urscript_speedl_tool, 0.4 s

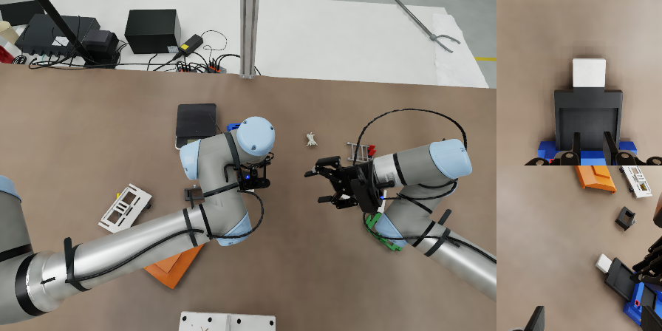R 200 584 185, -71 71 3, -51 -54 67, 88. L 17 668 279, -3 99 17, -99 -1 -12, 25. Camera 725, 3 92 40, 100 -3 0

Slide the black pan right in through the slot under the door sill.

speedl(in_tool([0.000, 0.000, 0.000, 0.00, 0.00, 0.00]), a=5) # right
rq_move(0) # right
speedl(in_tool([-0.059, 0.001, 0.007, 0.00, 0.00, 0.00]), a=5) # left
rq_move(184) # left
